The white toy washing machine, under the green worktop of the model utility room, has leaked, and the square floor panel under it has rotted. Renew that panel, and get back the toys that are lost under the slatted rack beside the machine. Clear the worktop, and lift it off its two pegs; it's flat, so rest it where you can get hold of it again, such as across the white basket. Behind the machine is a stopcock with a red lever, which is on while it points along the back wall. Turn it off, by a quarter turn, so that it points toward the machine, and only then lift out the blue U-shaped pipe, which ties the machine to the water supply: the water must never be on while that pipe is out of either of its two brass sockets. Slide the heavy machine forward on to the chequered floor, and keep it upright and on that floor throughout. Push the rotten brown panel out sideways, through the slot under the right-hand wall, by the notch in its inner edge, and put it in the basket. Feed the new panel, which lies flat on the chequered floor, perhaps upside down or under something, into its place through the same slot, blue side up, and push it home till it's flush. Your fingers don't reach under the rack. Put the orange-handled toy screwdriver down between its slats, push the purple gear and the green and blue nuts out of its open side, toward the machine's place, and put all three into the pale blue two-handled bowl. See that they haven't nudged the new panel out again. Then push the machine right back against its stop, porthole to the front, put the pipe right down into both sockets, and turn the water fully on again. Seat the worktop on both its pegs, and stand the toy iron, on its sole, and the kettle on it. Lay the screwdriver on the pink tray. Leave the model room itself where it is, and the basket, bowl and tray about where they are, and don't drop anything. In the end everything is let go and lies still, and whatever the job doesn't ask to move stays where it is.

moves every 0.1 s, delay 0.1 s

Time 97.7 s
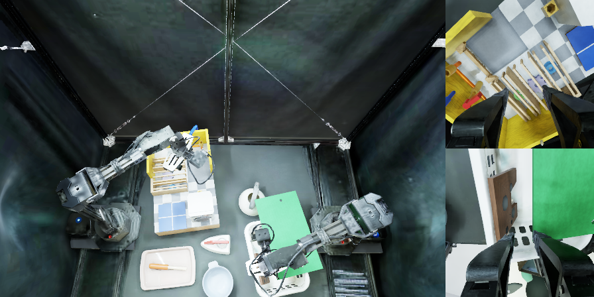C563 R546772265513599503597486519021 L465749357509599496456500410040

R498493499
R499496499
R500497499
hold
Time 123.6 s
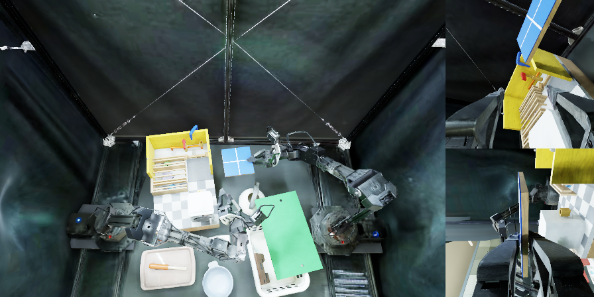C563 R526746359401499487499600503008 L506743328484512598545589496050

R506547517497507499494 L503500506497498485505
R500550513497508499494 L503499507497498485500
R497549511497508499493 L502498507497498484500
R494550509496508499493 L502497508497497484500
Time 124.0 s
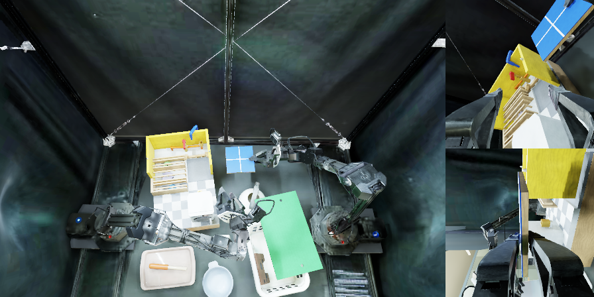C563 R529759366400499496499600504008 L507745330484517597559580495055

R493550508496508499494 L501495508497497484500
R496536503497505499494 L500493506497498489500
R494535500497504499493 L500493507497498488500
R491541500498504499494 L500493507497497486500
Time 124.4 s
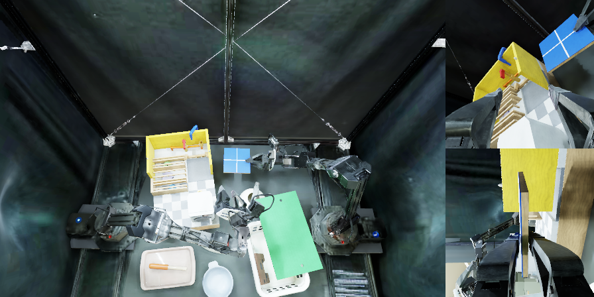C563 R526771369400499504499600503008 L507746332484521596570571496055

R488547499497504498494 L500493509497497484500
R484542498498502499494 L500494512497496481505
R481539496 L499495514497495480505
R487527496 L499495510498497486500
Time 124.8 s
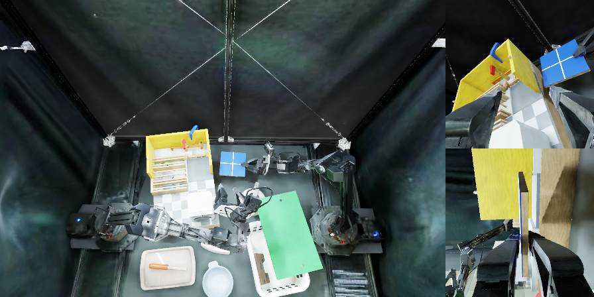C563 R522784370400500508500600501008 L508746335485527595583556498058

R494515496 L498497512497496486500
R500508497 L497499514497495483500
R502507497 L497498517497494480500
R501506497 L496499520497493480500
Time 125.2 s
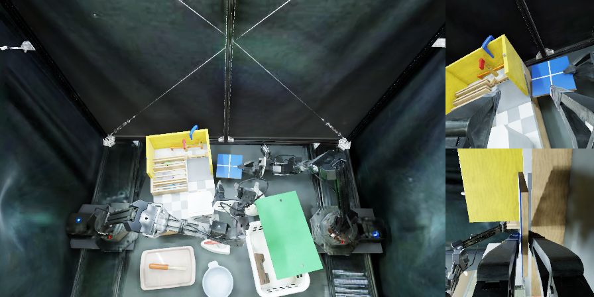C563 R519788369400499508500600501008 L508746338485532594592538502059

R501506498 L496499518497494481500
R501504498 L497500516497494484500
R501503498 L497499512497496487500
R501502498 L498498507498498492500
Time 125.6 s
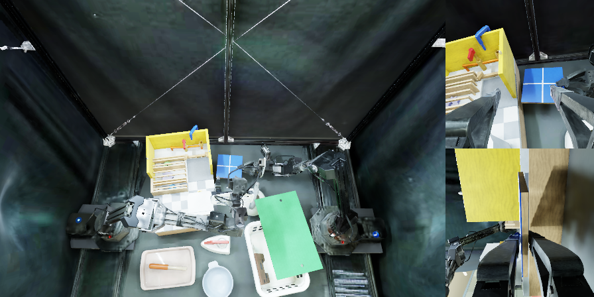C563 R519789369400500508500600501008 L507747344485537592598517509059

R500501498 L498497507498498492500
R500501497 L498498507499497492500
L497498509499497491500
L497499509498497490500
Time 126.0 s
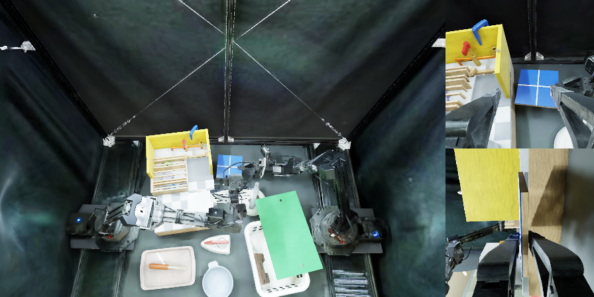C563 R519789369400500508500600501008 L507748346486540591599507512059

L497498508498498493500
L498497505499499497500
L498496502
L498497501
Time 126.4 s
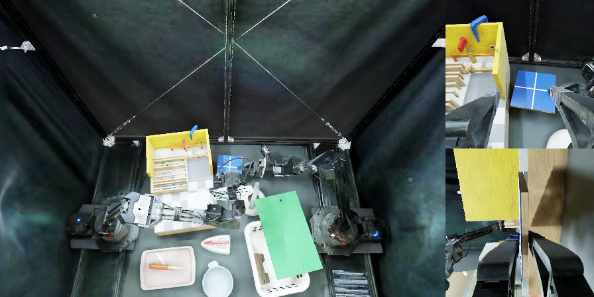C563 R519789369400500508500600501008 L507748348487541590599500514059

L499497501
L498497501
L498497501
L499498501
hold
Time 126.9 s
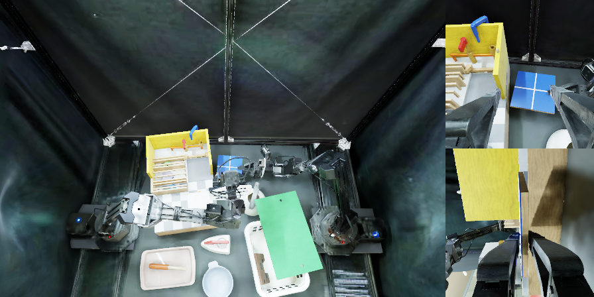C563 R519789369400500508500600501008 L507747349487542590599499514059

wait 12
R497500499500501500494
R495499499
R492500498500502500493
R492499498
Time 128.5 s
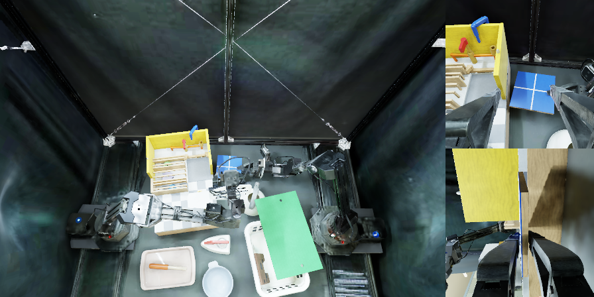C563 R518789369400500509500600500008 L506747349487542590599499515059

R491499498
R493498499
R496498501
R497498502
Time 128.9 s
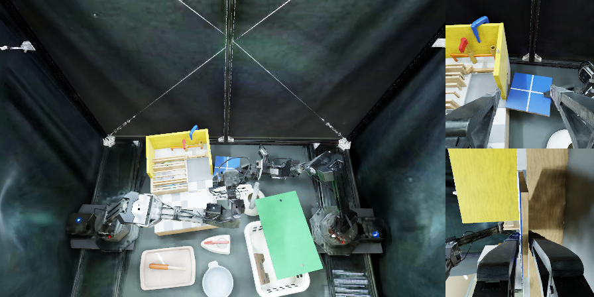C563 R516790367400501510501600499008 L506747349487542590599499515059

R498498503
R498499502
R498499501
hold
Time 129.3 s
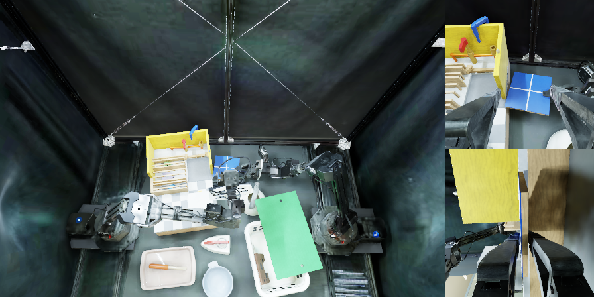C563 R516789368400500510500600500008 L506747349487542590599499515059

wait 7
R500503500
R500506500
R500507500
R500505500
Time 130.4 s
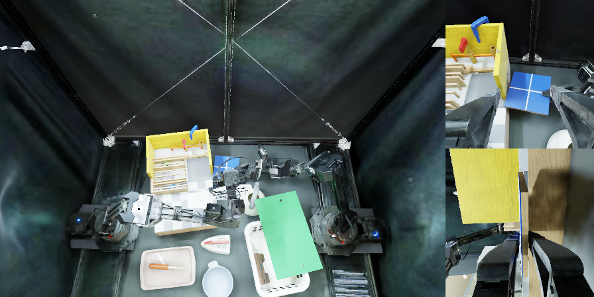C563 R515790368400500510500600501008 L506747349487542590599499515059

R501504500
R498503501499499499493
R495503501500497499493
R496502501499497499494
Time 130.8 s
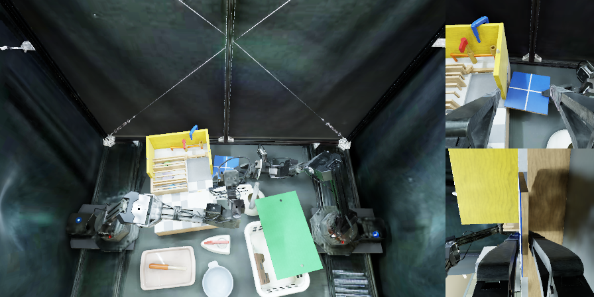C563 R514790368400500509500600501008 L506747349487542590599499515059

R495502500499496499493
R494502502499496499493
R496502503499497500493
R496502503499496500493
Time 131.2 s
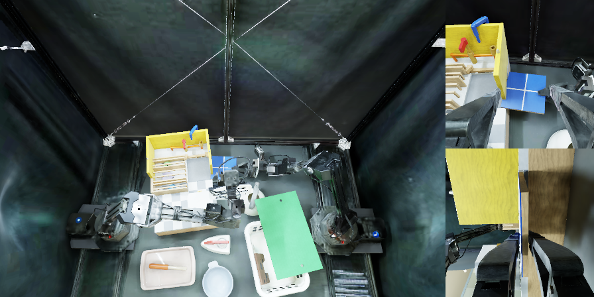C563 R512790368400500505500600502008 L506747349487542590599499515059

R495502504499495499494
R496502503499496499493
R496502503499496499494
R496501504499495499493
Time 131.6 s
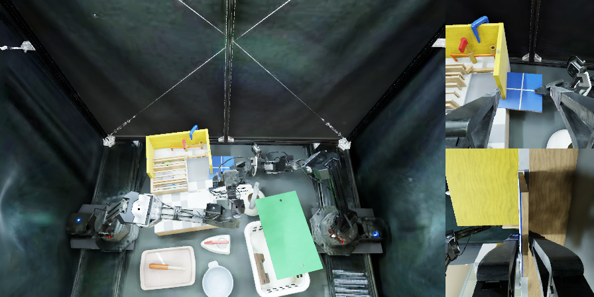C563 R510790369400500499500600502008 L506747349487542590599499515059

R497501503499496499494
R497502503499496499493
R495500504499495500493
R496501503499496500493
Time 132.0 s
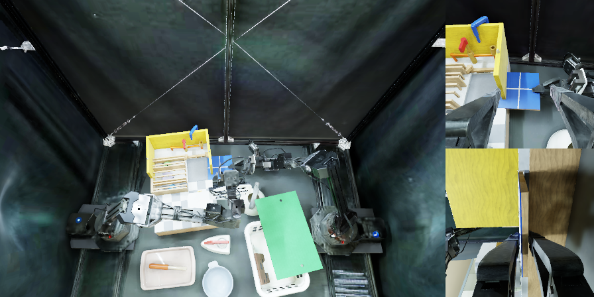C563 R508790370400500494500600501008 L506747349487542590599499515059

R496500503499496500494
R495501504499495499493
R496500503500496500493
R499500502
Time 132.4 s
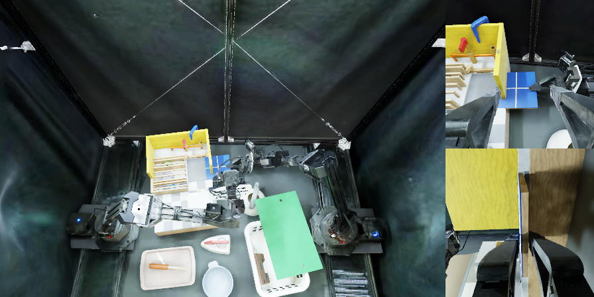C563 R506790371401500489500600501008 L506747349487542590599499515059

R501500502
R501500503
R502501502
R501501502
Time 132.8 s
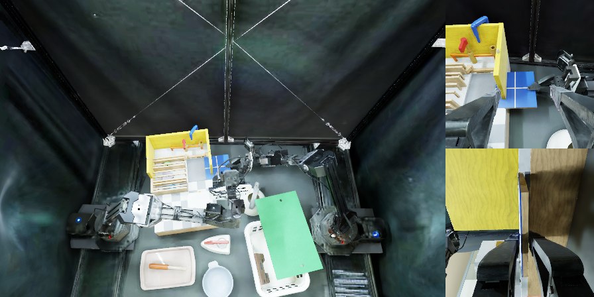C563 R505790371401499487499600501008 L506747349487542590599499515059

hold
hold
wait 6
R492500499
R484500498
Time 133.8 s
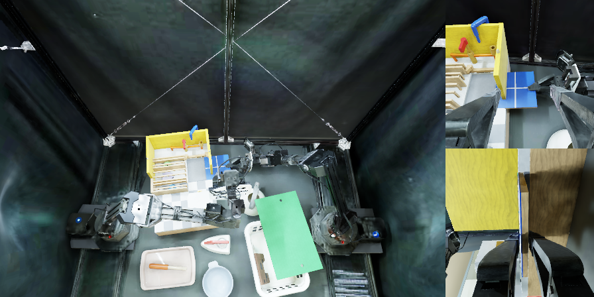C563 R506790371401499487499600501008 L506747349487542590599499515059

R476499495
R472498494
R472499494
R472499494
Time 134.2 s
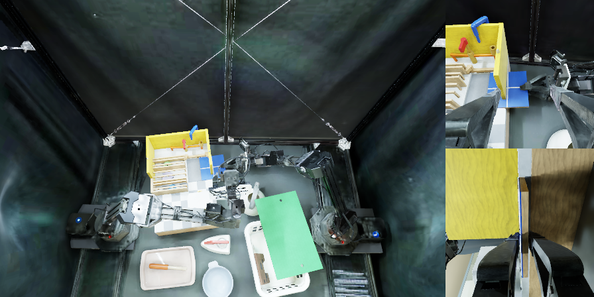C563 R499790370401500487500600501008 L506747349487542590599499515059

R481498495
R489498497
R495499497
R496499498500500500516
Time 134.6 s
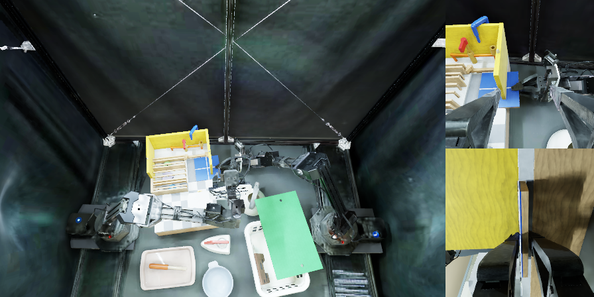C563 R494790370401500487500600501008 L506747349487542590599499515059

R496499497500500500516
R496498497500499500512
R497496498
R498497497
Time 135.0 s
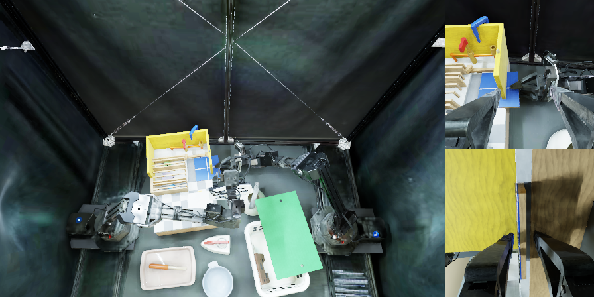C563 R494791370401500488500600501022 L506747349487542590599499515059

hold
hold
R506499500
R511499501
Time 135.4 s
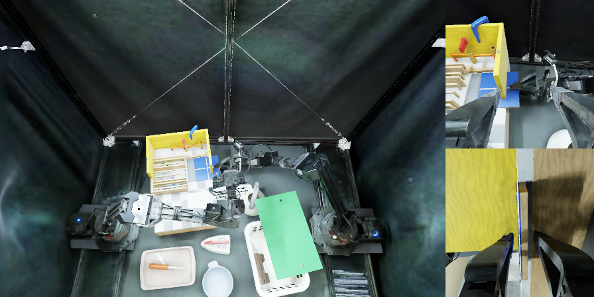C563 R493790369401500487500600501022 L506747349487542590599499515059

R515498502
R513498504
R513496505
R511494504
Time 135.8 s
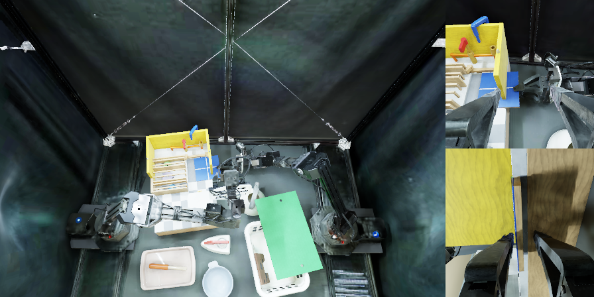C563 R496792369401501486501600499022 L506747349487542590599499515059

R512494504
R512493503
R514494504
R512494504
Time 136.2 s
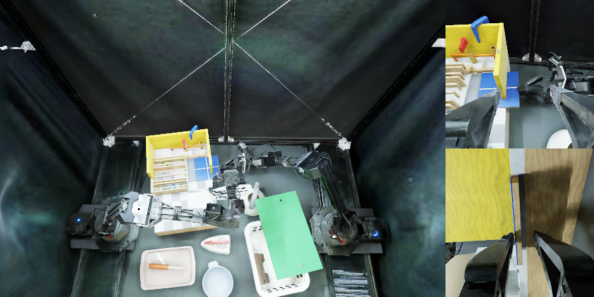C563 R498792369401501486501600499022 L506747349487542590599499515059

R509494504502501501478
R506493504502501501478
R504493503502501501491
R504493503
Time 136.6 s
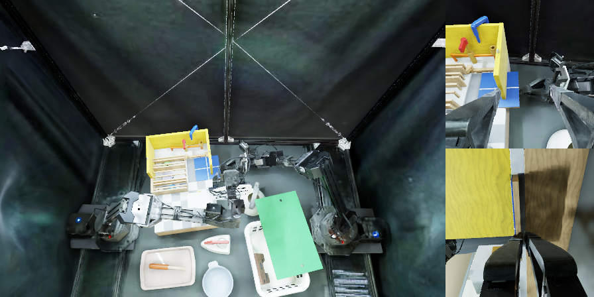C563 R500792370401501486501600499000 L506747349487542590599499515059

R503493502
R503495502
R502497502
hold
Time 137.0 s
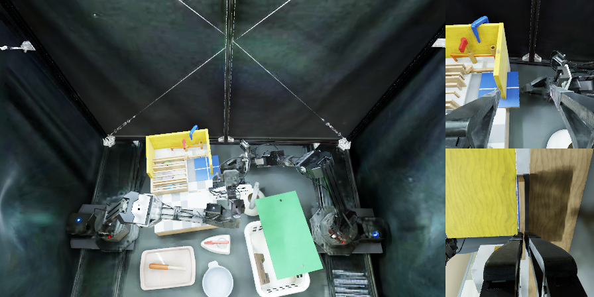C563 R501790370401500487500600500000 L506747349487542590599499515059

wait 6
R498500500
R495500500
R493500499
R491501499
R488500498
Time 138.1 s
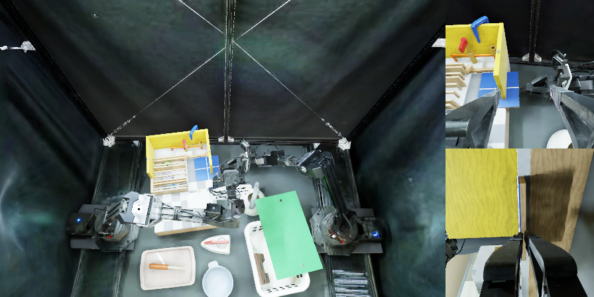C563 R501790371401500487500600501000 L506747349487542590599499515059

R489500498
R489502497
R488503497
R489504497
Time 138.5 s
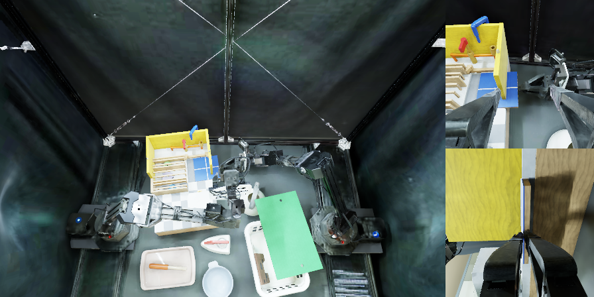C563 R498789371401500488500600502000 L506747349487542590599499515059

R488505496
R488505497
R489507496
R489508496498498499500
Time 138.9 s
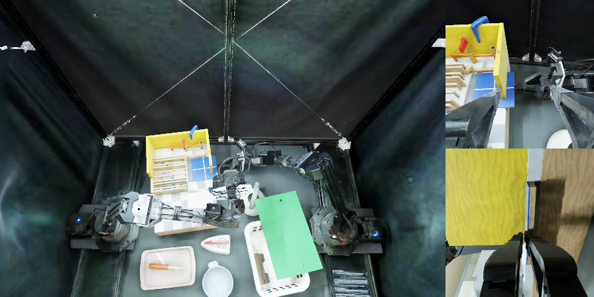C563 R496788371401500488499600503000 L506747349487542590599499515059

R488509496498498499500
R489508497
R489509496
R488509496
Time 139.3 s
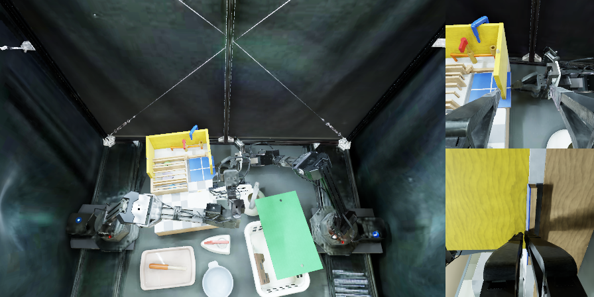C563 R494788371401499487499600503000 L506747349487542590599499515059

R489510496
R488508495
R488509496497499499500
R490509496497499499500
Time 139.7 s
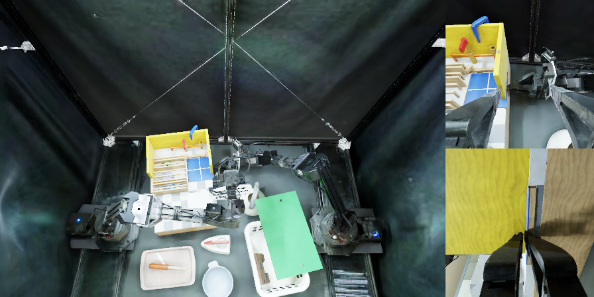C563 R491788370401500486499600503000 L506747349487542590599499515059

R492508496
R492508496
R492509495
R500500500500500500500
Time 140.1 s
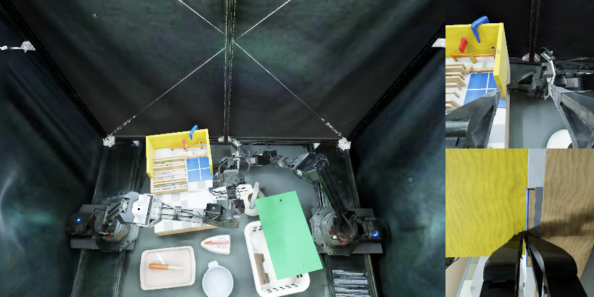C563 R491788371401499486499600502000 L506747349487542590599499515059

R500500500
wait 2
R513498502 L496497494501506504500
R527495504 L493495490503513508500
R536489507 L492493488504515508500
R538482510 L494494486504515507500
